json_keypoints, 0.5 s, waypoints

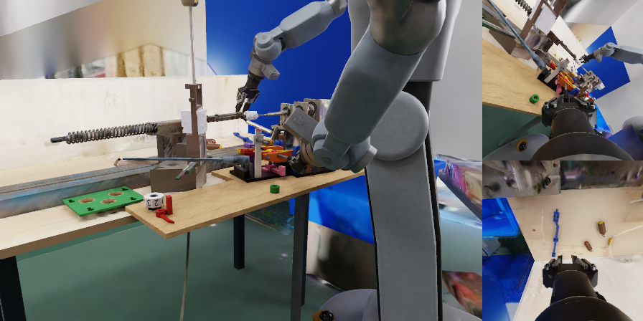R 614 -415 123, 48 -16 -86, 42 91 6, 29. L 218 57 79, 53 -77 -36, -40 -59 70, 15. Camera -71 926 307, 44 -86 -25, -89 -45 0
{"right": {"points": [556.3, -396.0, 226.1, 603.6, -437.3, 121.0, 623.9, -393.1, 124.1]}, "left": {"points": [155.4, 149.7, 121.7, 211.6, 46.6, 91.3, 225.4, 67.2, 66.8]}}

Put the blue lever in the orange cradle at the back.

{"right": {"points": [587.1, -442.2, 145.4, 626.2, -499.3, 44.4, 654.7, -459.8, 44.8]}, "left": {"points": [155.4, 149.7, 121.5, 214.5, 51.0, 86.1, 222.5, 62.8, 72.0]}}
